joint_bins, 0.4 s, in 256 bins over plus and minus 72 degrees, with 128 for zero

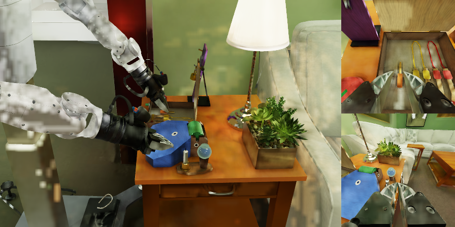R joints -67 -27 20 -101 61 -7 -24, 497 -193 136, 84 26 -47, 29 -96 -1, 7. L joints 63 -40 -24 -88 -84 20 35, 472 250 25, 54 -1 -84, -1 -100 0, 24. Camera 527 -976 681, -2 87 -49, 100 3 0

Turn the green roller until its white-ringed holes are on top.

128 128 128 128 128 128 128 16 132 130 129 125 131 122 128 58
